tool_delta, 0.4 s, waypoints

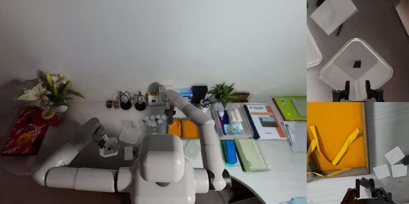R 128 1188 700, -2 100 5, -99 -3 13, 20. L -339 1139 436, 0 100 0, -55 0 -84, 34. Camera 1234, 0 82 57, 100 0 0

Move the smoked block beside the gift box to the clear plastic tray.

R498500480500499500480 L500500500500500500501
